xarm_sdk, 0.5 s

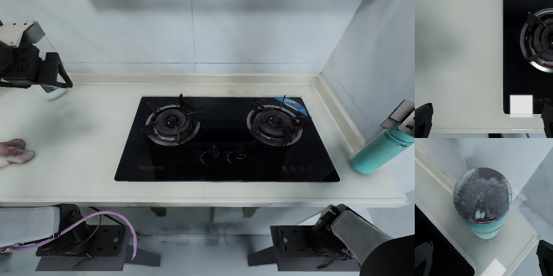R 197 -504 217, 48 -49 -73, -71 -70 0, 90. L 275 346 295, 46 0 -89, 0 -100 0, 90. Camera -63 -15 544, 60 0 -80, 0 -100 0
right.set_servo_cartesian([197.4, -503.6, 217.4, 179.8, -43.3, -45.2])
right.set_gripper_position(850)
left.set_servo_cartesian([274.5, 345.8, 294.6, 179.9, -27.7, 0.2])
left.set_gripper_position(850)

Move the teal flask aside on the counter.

right.set_servo_cartesian([221.5, -527.2, 186.2, 179.8, -44.2, -44.0])
